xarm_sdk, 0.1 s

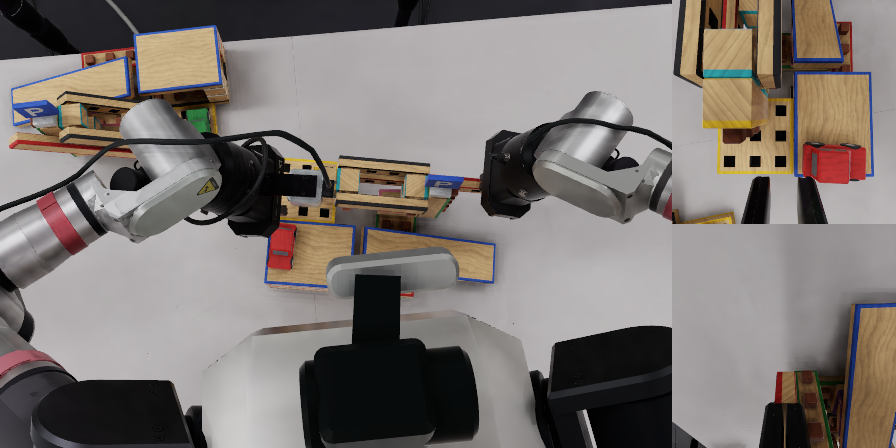R 294 -221 117, 6 25 -97, -98 21 0, 0. L 285 82 182, -7 -41 -91, -99 16 0, 15. Camera 82 21 1224, 15 -2 -99, -10 -100 0
right.set_servo_cartesian([294.2, -221.0, 117.2, -179.7, 15.1, -102.2])
right.set_gripper_position(0)
left.set_servo_cartesian([285.2, 82.3, 181.9, 179.9, -24.5, -99.1])
left.set_gripper_position(147)

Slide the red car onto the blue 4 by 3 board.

right.set_servo_cartesian([294.2, -219.2, 133.3, -179.9, 15.1, -102.3])
left.set_servo_cartesian([286.5, 96.7, 197.3, 180.0, -24.4, -99.2])
left.set_gripper_position(401)
